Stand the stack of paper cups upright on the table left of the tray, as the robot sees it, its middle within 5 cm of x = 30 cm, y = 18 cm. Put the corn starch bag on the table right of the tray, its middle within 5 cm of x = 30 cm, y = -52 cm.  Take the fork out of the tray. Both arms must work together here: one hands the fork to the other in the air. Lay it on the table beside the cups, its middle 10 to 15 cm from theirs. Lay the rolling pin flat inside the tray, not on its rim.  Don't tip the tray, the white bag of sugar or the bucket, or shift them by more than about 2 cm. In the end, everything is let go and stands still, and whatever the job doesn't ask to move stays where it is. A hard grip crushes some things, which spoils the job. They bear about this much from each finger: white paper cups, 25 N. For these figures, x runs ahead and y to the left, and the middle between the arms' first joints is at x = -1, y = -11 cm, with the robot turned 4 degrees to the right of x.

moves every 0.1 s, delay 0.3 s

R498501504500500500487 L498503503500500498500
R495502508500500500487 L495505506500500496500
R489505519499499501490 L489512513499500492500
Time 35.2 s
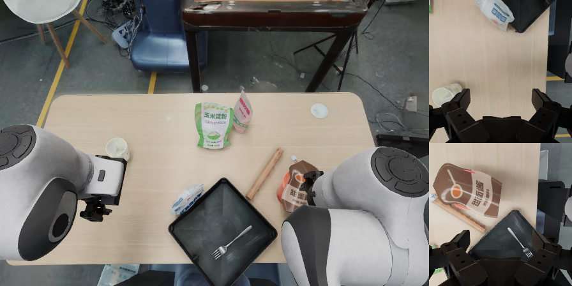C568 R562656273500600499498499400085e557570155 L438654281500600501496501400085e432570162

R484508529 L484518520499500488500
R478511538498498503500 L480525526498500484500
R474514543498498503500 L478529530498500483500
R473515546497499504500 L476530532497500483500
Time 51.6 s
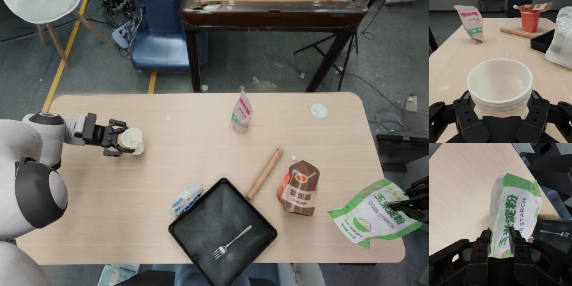C568 R617651276477597503435487425022e561562180 L429705338591541501501500400066e415597262

R505516496503498499490 L499500502
R505515496503498499490 L499501502
R503513497502498499490 L499502501
R502510497502498499490 L499502501
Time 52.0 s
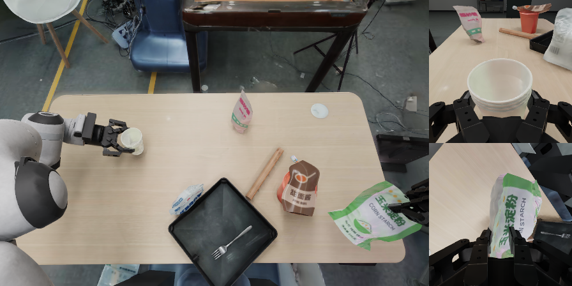C568 R618652275477597504435487425022e561562180 L429704338591540501501500400066e415597262

R501508498503498499490 L499502501
R501507498503498499490 L499502501
R501507498503498499490
R500506498
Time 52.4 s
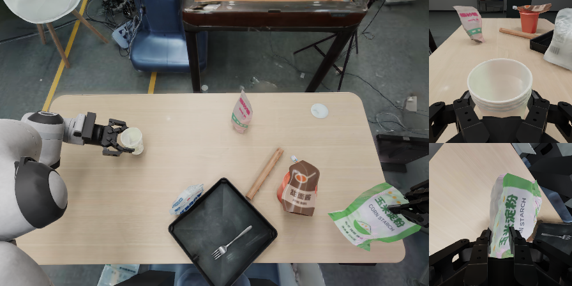C568 R619654275477597503435487425022e562562181 L429704338591541501501500400066e415597262

R499504498
R499501499
R498498499
R498497500
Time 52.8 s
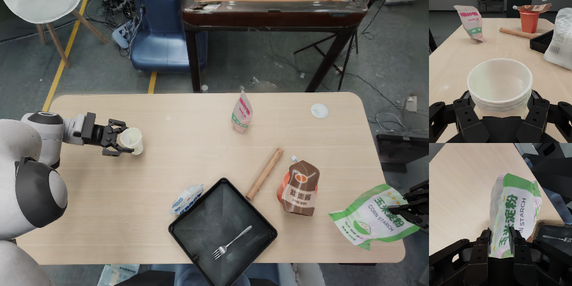C568 R619656275477597504436489424022e562562181 L428705339591540501501500400066e414597263

R498497500
R498498500
hold
hold
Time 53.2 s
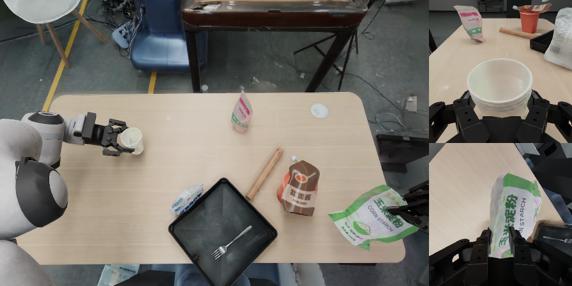C568 R619656275478597505437490423022e561562180 L429705339592540500501500400066e414597263

hold
hold
hold
R500505501 L500500495
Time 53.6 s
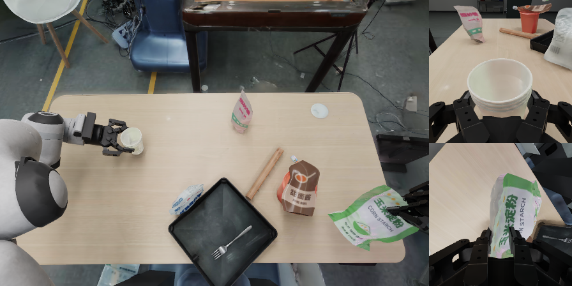C568 R619656274478597506437490423022e561562180 L428705339592540501501500400066e414597263

R500509501 L500500491
R499521502 L499500481
R499531503 L498500471
R498540503 L497498459
R499546504 L496496451
R498547504 L496494446
R498546505 L496493443503499501500
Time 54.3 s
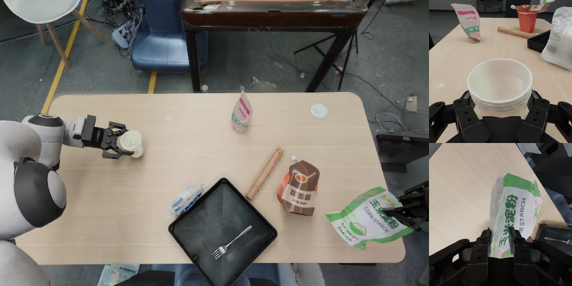C568 R618661274478597506436490424022e561562180 L428706335592540499500498400066e414597262

R495542507 L497493443503499502500
R493539509 L497494443503499502500
R491536510 L498495444503499503500
R490534510 L498496445503499503500
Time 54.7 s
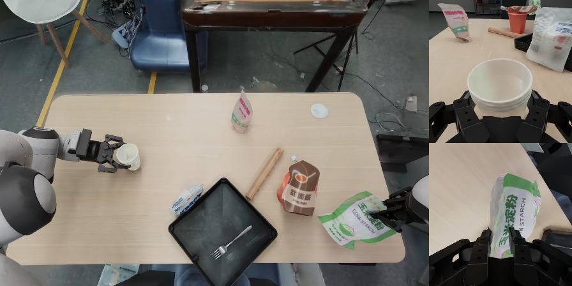C568 R617674274478597506436490424022e563562185 L427706322592538498499497400066e413592258

R491532510 L498497445504498503500
R492530509 L497497445504498503500
R495526508 L497497444504498502500
R497522507 L497497444503498502500
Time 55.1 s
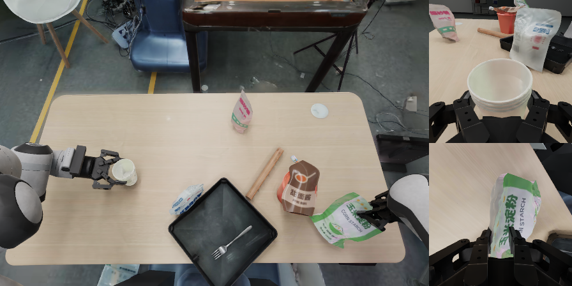C568 R614684275478597506436490424022e565562190 L426706307592538498499497400066e413586253

R499517506 L498497445503499503500
R500513506 L498498446503499503500
R500509505500499500533 L499498449504499503500
R500506505500499500533 L499500452504498503500
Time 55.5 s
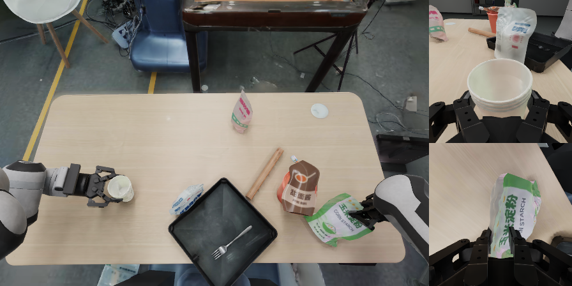C568 R613691276477597506436490424022e567562194 L425706292592538498499497400066e412581247

R499505505500499500534 L500504461504498502500
R499505505500499500526 L501507468503499502500
R499505505499499500518 L502512479503499502500
R499505504499499500510 L502517487503500503500
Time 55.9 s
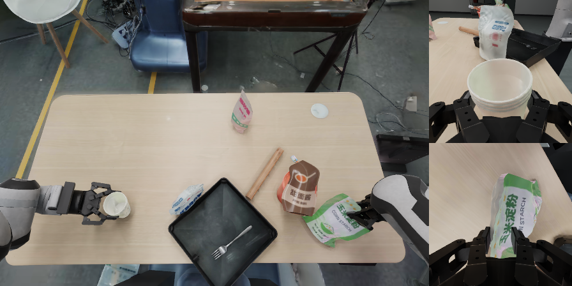C568 R613692276478597506436490424033e567562196 L424706278592538498499497400066e412578242

R500504503 L502519492503500503500
R502503502 L501520494503500502500
R504494501 L502519496502499502500
R506486501 L502517497
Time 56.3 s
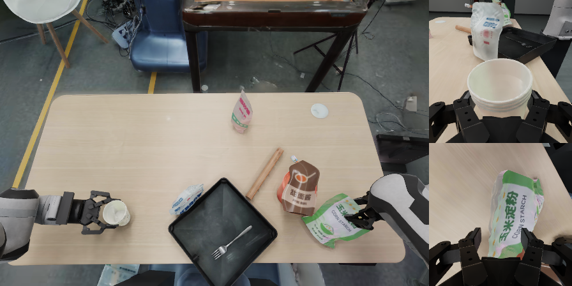C568 R612693277478597506436490424055e567562196 L424708273592539499500498400066e411578241

R509471499 L501513500503499502519
R509459496 L501510501503499501519
R508461493 L500508502503498501516
R507463490 L500507502503498501507
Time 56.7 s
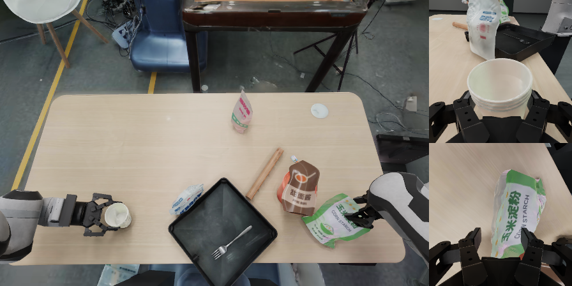C568 R613692278478597506436490424055e567562197 L424712271592539498499497400068e410579243

R505468488 L500507501503498502500
R503477487 L496506500
R502484488497501500500 L492503499
R501489488497501500500 L482500499
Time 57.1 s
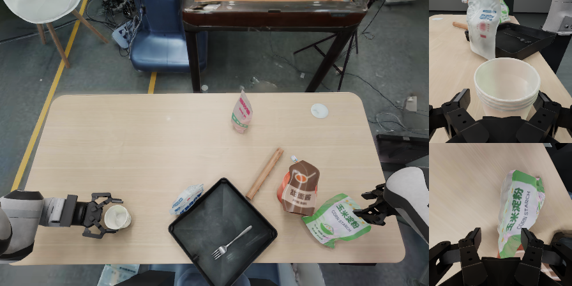C568 R615684280477597507437491423055e567562194 L424713272592540499499499400085e410579243

R501492489497501499500 L472497500
R501492489497501499500 L464493500
R501492489497501499500 L462488498
R500493491 L468478497
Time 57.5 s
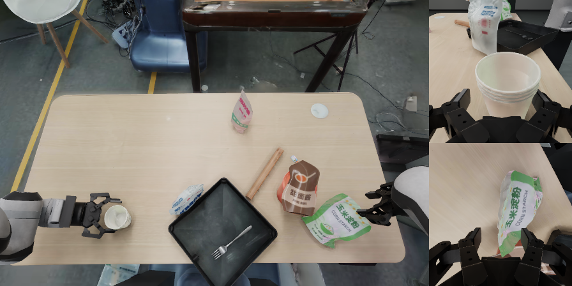C568 R616681279477597508437491422055e566562191 L422714272591541501501500400085e409580244

R500494494 L476469497498502498500
R499497497 L483462497498502498500
R498499499 L489459497497502498500
R498502500 L493461497497501499500
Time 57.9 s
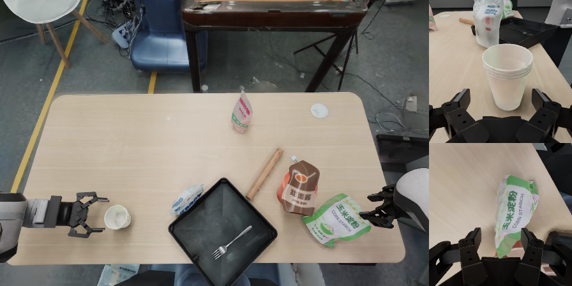C568 R616679277477597506437490423055e566562190 L412711272591542503502502400085e406580242

R498503500 L495463496
R498503500 L496467495
R499503499 L497470494
R500503499 L498474494
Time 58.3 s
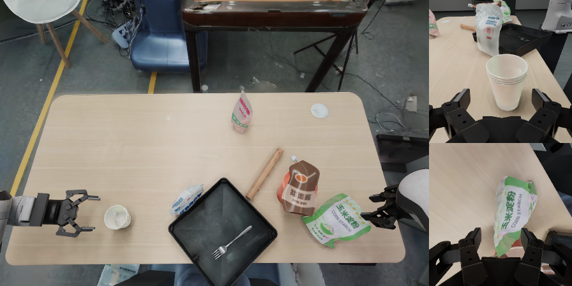C568 R616678277478597506437490423055e565562189 L408704273591541502501502400085e407578239

L499477494
L500480494
L500480493
L499480493
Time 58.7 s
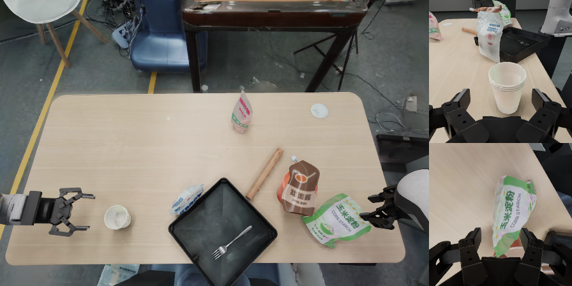C568 R616678276477597505437489423055e565562189 L406698273591541502501502400085e408575235

L499479493
L499482493
L500484494
L501487494
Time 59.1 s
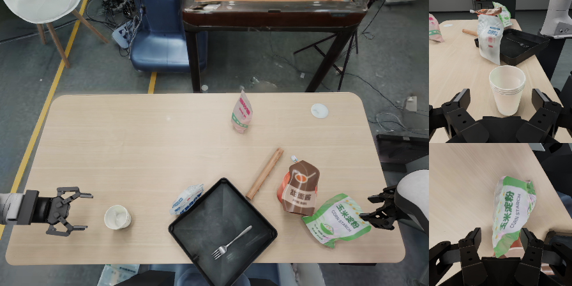C568 R616679276477597505437489423055e565562189 L406696273591541502501502400085e408574233

L501488493
L501489493
L501489493
L501490495
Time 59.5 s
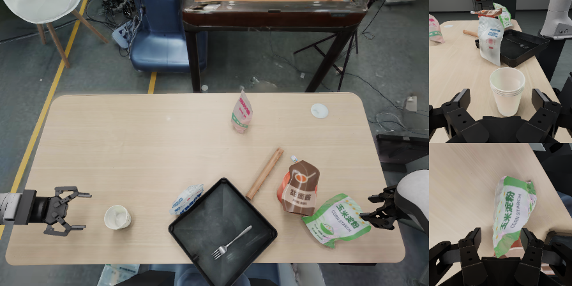C568 R616679276478597505437490423055e565562189 L405694273591541502501502400085e409573232

L501493497
L501496498
L502499498
L503501499
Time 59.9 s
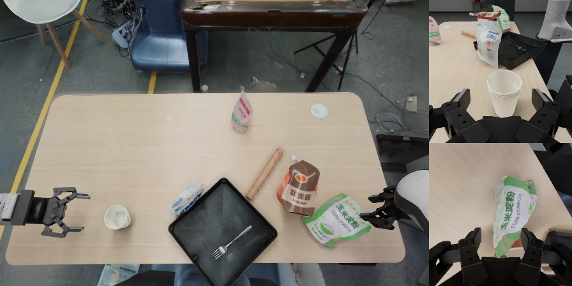C568 R616679276478597505437490423055e565562189 L405692272591540501501500400085e409573231

L503502499
L502502500
L501502501
L500502501
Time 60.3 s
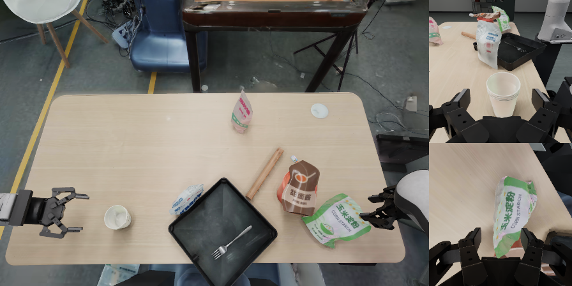C568 R616679276478597505436490423055e565562189 L405691271592540501501499400085e409572230

L500502501
L500502501
L499502501
L499502501
L499502501
R495498500500498500483 L502500501501500501462
R491497500500496500483 L505498502501500502462
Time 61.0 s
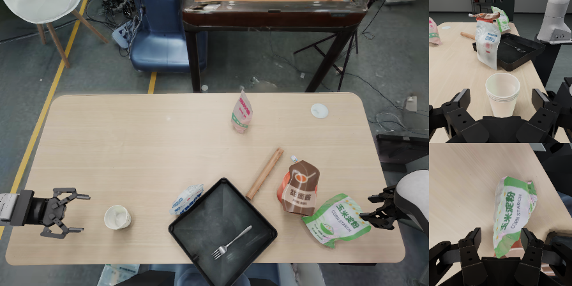C568 R616679276478597505437490423055e565562189 L406691271592540500500499400085e410572230

R479494498501491499485 L513494502501500503465
R469491495501487498494 L520489502501500504474
R459489492501483497500 L527484502501499505483
R452488489502481497500 L531481502501499506492
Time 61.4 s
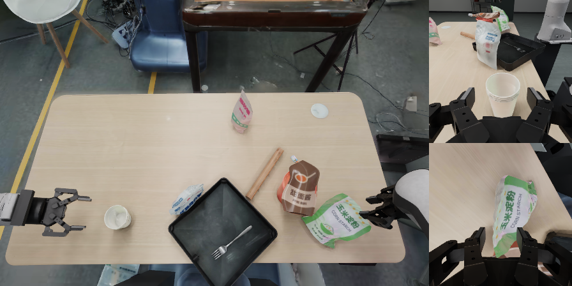C568 R615679277478597505439490422041e565562189 L406691271591541500500499400068e410572230

R449489486502480497500 L533480502501498506500
R448491484502480497500 L533479502500498507500
R449493483502480497500 L533480502500498507500
R450494483502479497500 L533480501501498507500
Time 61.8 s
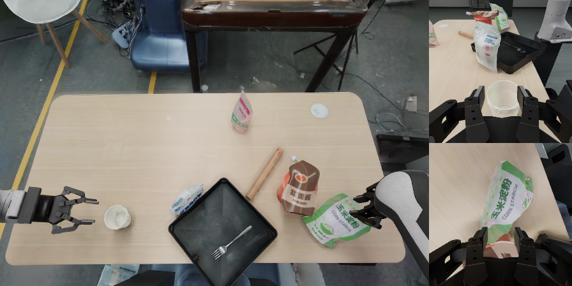C568 R606678277481598502452492413038e562562184 L413688272590544499499500400046e414568224

R450495484502479497500 L533481501501498507500
R451495484502479497500 L533481501501498507500
R452496484502479497500 L532481501501498507500
R452496484502479496500 L532481501501498506500
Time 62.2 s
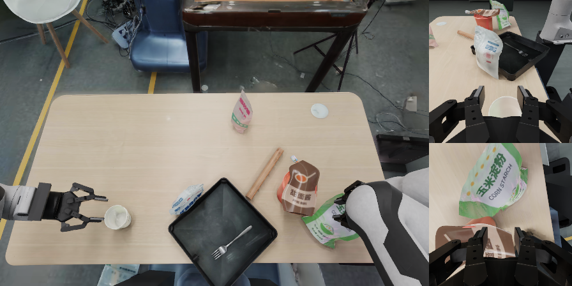C568 R592677274484599500471495404038e559563175 L422683274587549499499500400046e420564212

R453498484502479496500 L532481502500498506500
R453499484502480496500 L532481502500497506500
R454500484502480496500 L532482503501497507500
R455501485502480496500 L532482502501497507500
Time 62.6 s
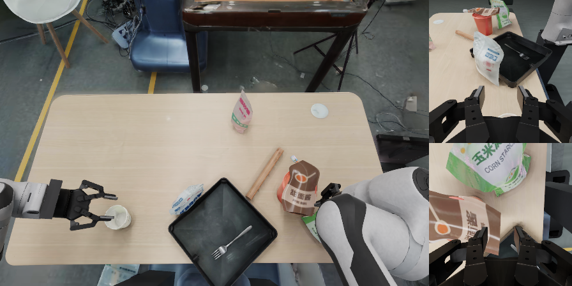C568 R578677272487599498493497400038e557565168 L431678274584554498498500400046e425562200

R456501486502479496500 L532482502501497507500
R456502487503479497500 L531482502501497506500
R456504487503479497500 L531482502501498506500
R456506488503480497500 L531482502501498506500
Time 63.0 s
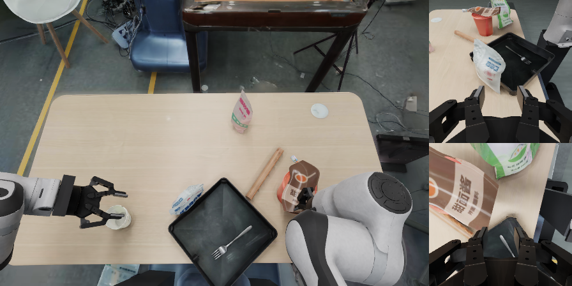C568 R564678269491600497514498401038e558567162 L440673275581559498498499400046e429562190

R456508489503480497500 L531483502501498506500
R456510490503481498500 L531483502501497507500
R459512490503482498500 L529484502501497506500
R463512491502485499500 L526485502501497506500
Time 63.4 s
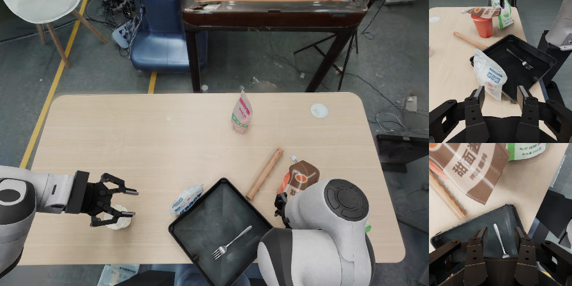C568 R551680266496600497535499406038e560568159 L449668276577563498498500400046e432564181

R470511492502488500500 L521488502501497505500
R477512494501491501500 L518490502500497504500
R483514496500494501500 L515492502500497503500
R487514496500496501500 L514494502500498503500
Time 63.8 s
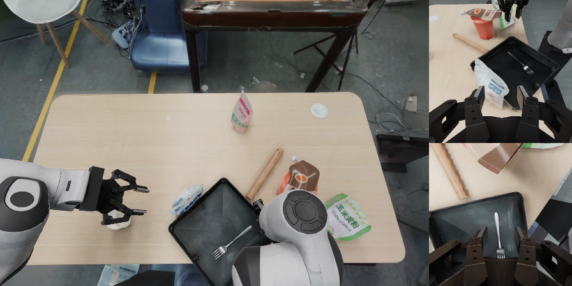C568 R541683264500600499550499414038e562568158 L457663277574567498498500400046e434565174

R489513497499497501500 L512495502500498503500
R490512497 L511496502500498503500
R491511497 L510496502500498502500
R493511497 L509496503501498502500
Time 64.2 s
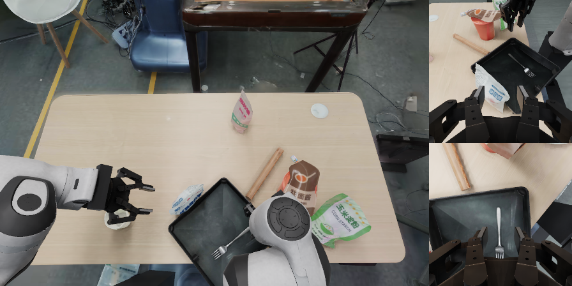C568 R536686263501600501558500418038e563568160 L461660277572570499498500400046e434566170

R494511497 L509495503501498502500
R494509497 L507496503
R494506497 L505497502
R494504497 L504498503e508501498
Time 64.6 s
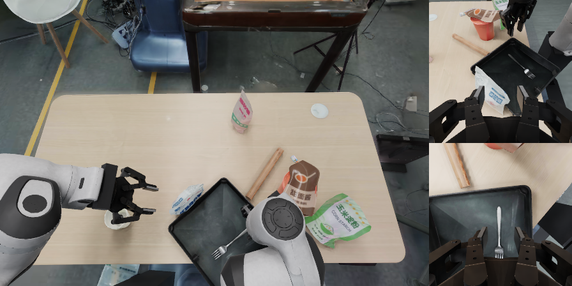C568 R535689262502600500559499419038e562566164 L464659277570571499498500400046e435567169

R494502498 L503499503e508501499
R495501498 L502500503
R496501498 L500500503
R497501498 L499500502
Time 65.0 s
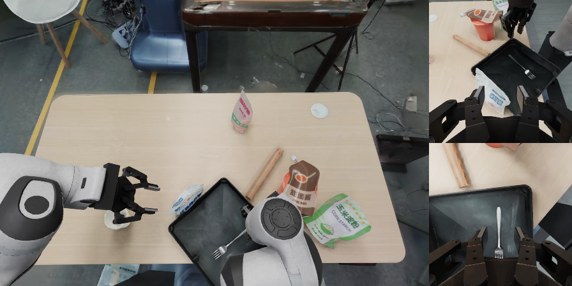C568 R535691262502600500559499419038e562566166 L465659277570572499498500400046e435567168

L498500502
hold
hold
hold
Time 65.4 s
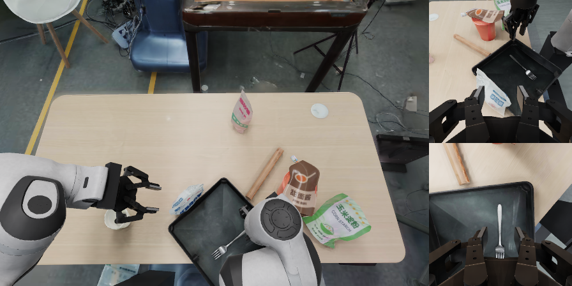C568 R533691262500600500559499419038e562566166 L466659278569572500499500400046e436567168

hold
hold
R501504500501499500488
R500509500501499500488
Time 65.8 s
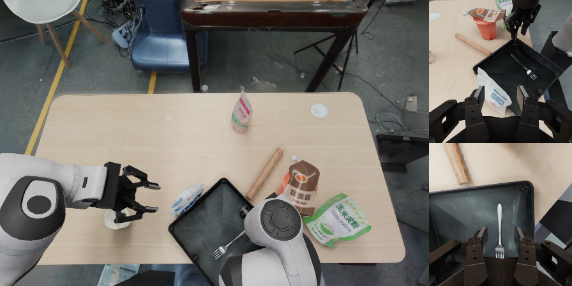C568 R533691262500600500559499419038e562566166 L465659278569572501500500400046e437567168

R500522500500499500490
R499533500
R498543500
R497549500
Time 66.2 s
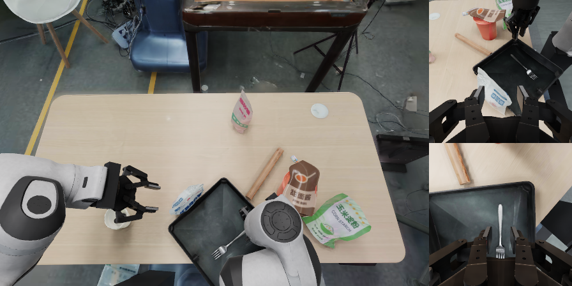C568 R533692262500600501559501419026e561565167 L465659278569572501500500400046e437567168

R497550500
R497547500
R497538501
R497532502
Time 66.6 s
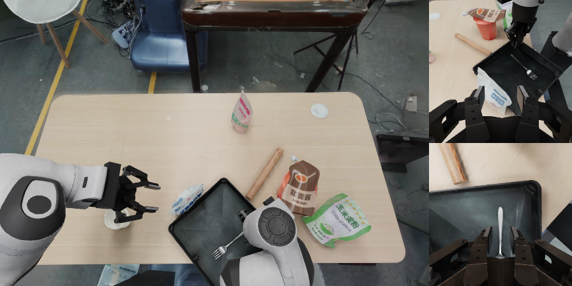C568 R533703262500600502560502420026e559563178 L465659278569572501500500400046e437567168

R498527504
R498522505
R499518506
R499516507
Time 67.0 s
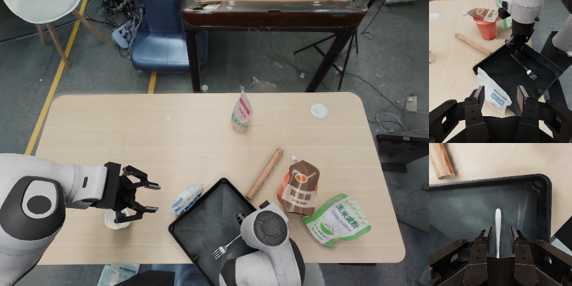C568 R533714260500600501561501420026e554562194 L465659278569572500500500400046e437567168

R499514508
R499513507
R499512507
R500511507
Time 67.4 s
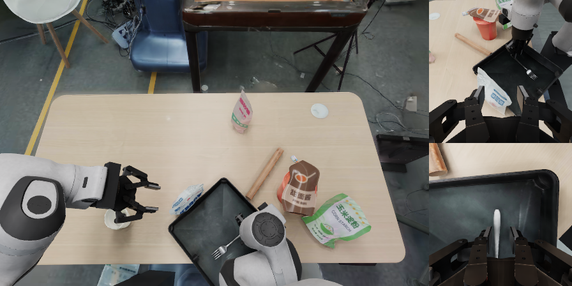C568 R532719260500600501561501421026e552563202 L465659278569572500500500400046e437567168

R500511507
R500508507
R499506506
R499504506
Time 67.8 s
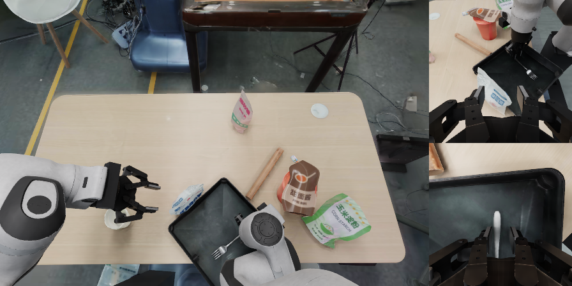C568 R532721260500600501561501421026e551563206 L465659278569572500500500400046e437567168

R499503506
R499502506
R499502506
R500502506
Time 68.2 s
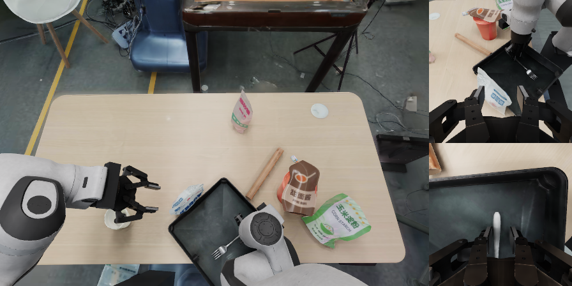C568 R532723260500600500561500420026e551564208 L465659278569572500500500400046e437567168

R500502504
R500502502
hold
hold
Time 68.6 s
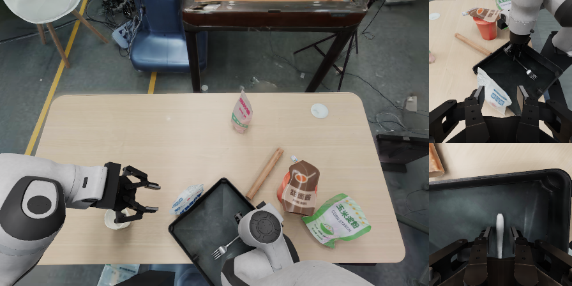C568 R532723262500600501560501420026e551564210 L465659278569572500500500400046e437567168

hold
hold
hold
hold
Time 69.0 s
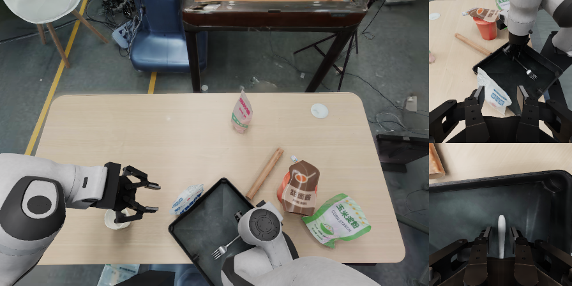C568 R532723262500600500560500420026e551564211 L465659278569572500500500400046e437567168

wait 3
R500500498500500500474
R500500498500500500474
R501500498500500500477
R502497497500500500486e501498493
R502497497500500500491
R502497497500500500491
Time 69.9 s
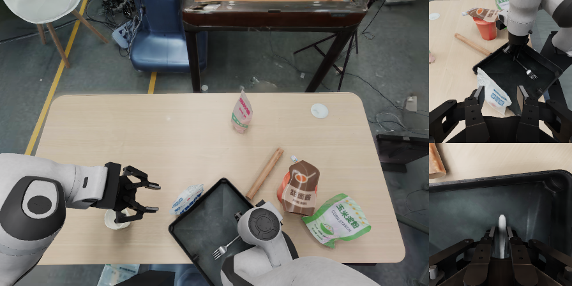C568 R532723262500600500560500420012e551564211 L465659278569572500500500400046e437567168

R502497497500500500491
R502497497
R502497497
R502497497
R502497498
R501493499 L502500500
R501490499 L505500499
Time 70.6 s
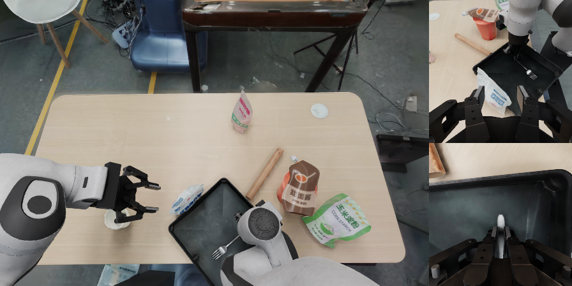C568 R532723262500600499560499420009e551564210 L465659278569572500500500400046e437567168

R499476500 L510501499
R498464501 L515502499
R495453504502502500491 L517503500
R494446506503504500491 L518504501
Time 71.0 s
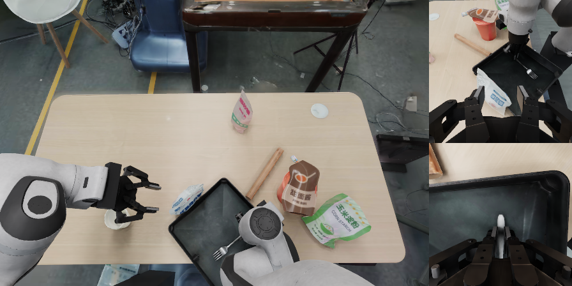C568 R533722261500600499559499419009e552564207 L466659278570572500500500400046e437567168

R494451507503505500491 L515505502
R490451510503509500491 L514505503500497502500
R487452513503512500491 L514505503500497502500
R485457514502513500491 L513505503500497502500
